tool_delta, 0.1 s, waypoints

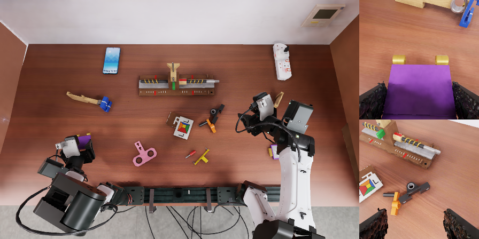R 247 693 256, -43 64 63, 86 7 51, 51. L -416 853 172, -12 56 82, 99 -3 16, 64. Camera 903, 0 95 31, 100 0 0

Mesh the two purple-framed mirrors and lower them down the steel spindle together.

R501500500500500500499 L515492497502503503459
